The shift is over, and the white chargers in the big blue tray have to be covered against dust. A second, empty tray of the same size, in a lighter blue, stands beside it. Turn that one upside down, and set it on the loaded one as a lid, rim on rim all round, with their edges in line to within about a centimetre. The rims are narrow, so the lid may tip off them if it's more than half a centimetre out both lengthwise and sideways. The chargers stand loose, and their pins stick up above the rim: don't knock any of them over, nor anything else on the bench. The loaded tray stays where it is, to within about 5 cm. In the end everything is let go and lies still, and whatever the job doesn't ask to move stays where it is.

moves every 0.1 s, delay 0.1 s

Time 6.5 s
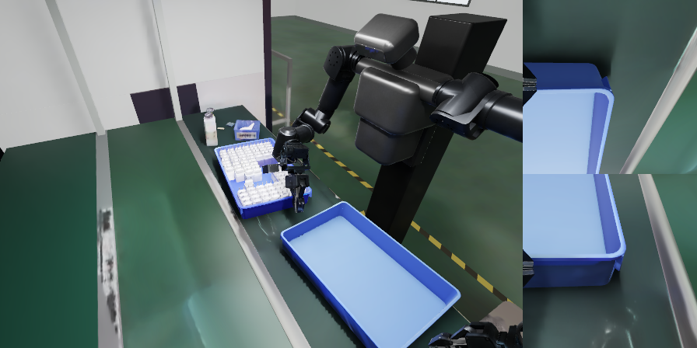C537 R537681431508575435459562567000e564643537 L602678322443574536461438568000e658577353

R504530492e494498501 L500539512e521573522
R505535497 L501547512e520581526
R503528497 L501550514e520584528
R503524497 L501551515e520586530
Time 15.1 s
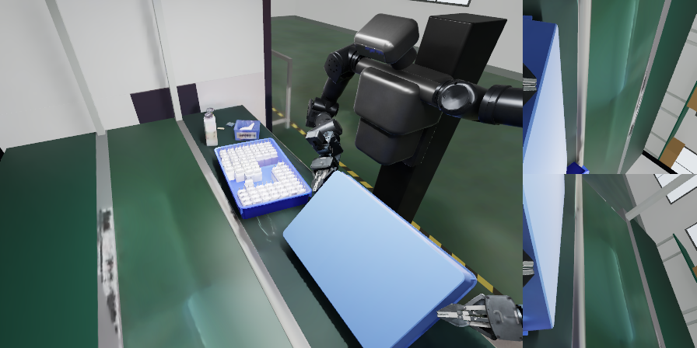C537 R549656430463537415427545551000e578638562 L600655328411538523504455589000e670565358

R508497497 L497500510502503501500
R508497497 L496500510502502501500
R508497497 L496500510502502501500
R508497497 L496500510502502502500
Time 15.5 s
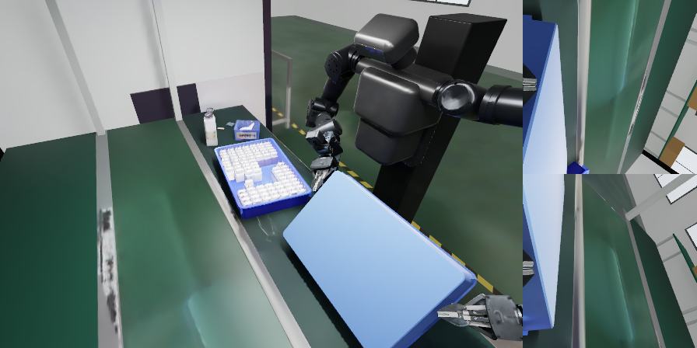C537 R549656430463537415427545551000e578638562 L600655328411538523504455589000e670565358

R508497497 L496499510502503502500
R508497497 L496500510502503501500
R508497497 L496500510502503501500
R508497497 L496500510502503501500
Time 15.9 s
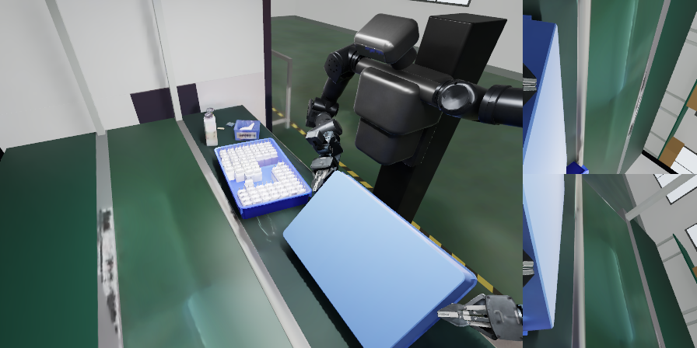C537 R549656430463537414427545551000e578638562 L600655328410538523504455589000e670565358

R508497497 L496500510502503501500
R512500498501498495500 L499502511504502497500
R515502500503499491500 L503505513505502493500
R517504501504499487500 L505506514507502491500
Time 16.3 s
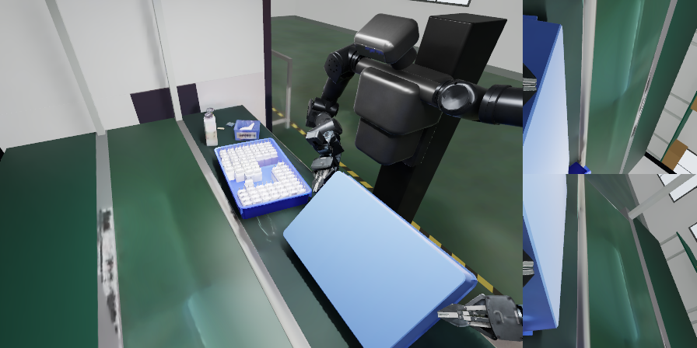C537 R550657431465541416430547553000e578638562 L601656328413542524501452588000e670563358

R518505502505499485500 L507507515508502489500
R518506502505499486500 L506509515508502488500
R517506501505499486500 L505510515508502488500e504496503
R514510500505499485500 L502514513508501488500e503503501
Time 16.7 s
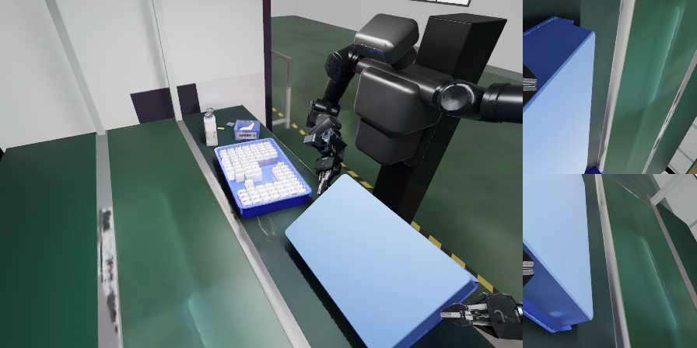C537 R554661433472554420439554558000e579639560 L605660330421554528492446584000e670560359

R510514498504499485500 L497516510508501489500
R505522495505499486500 L491524508508501489500
R501528494505499486500 L488531506508501489500
R499530493505499486500e500508480 L487534506508501489500
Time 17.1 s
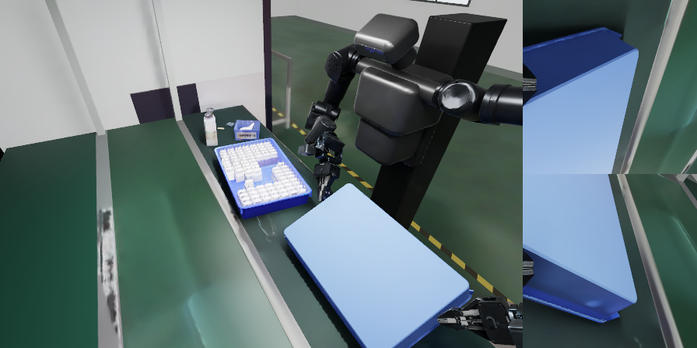C537 R556670434484566426450559564000e579641556 L607669331433567532480442579000e669564358

R498530492505500486500e499508479 L486534505508501489500
R499523493503500490500 L487527504506500493500
R501517494500499494500 L487520504504500498500
R504510495498499497500 L492514504
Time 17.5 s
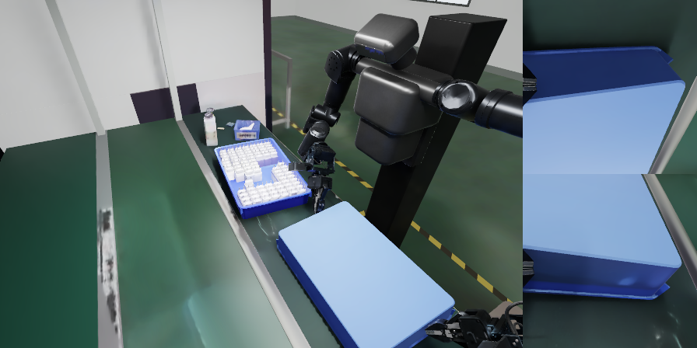C537 R554683433493573432460560569000e578643550 L605682331444574537471440574000e664575355

R505508497 L493512504
R502504503 L497508498
R500503509 L501506492
R489504505 L492505487
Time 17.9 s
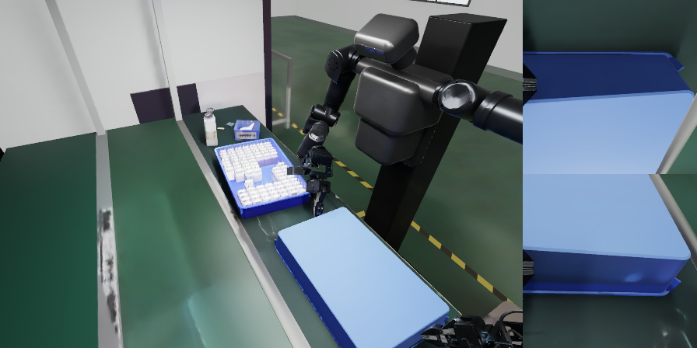C537 R554686433495572431460562568000e577643550 L605686331444573539471438573000e661581354

R478507499 L482505482
R474506493 L474503484
R476503490 L475502486
R486501493 L484499491
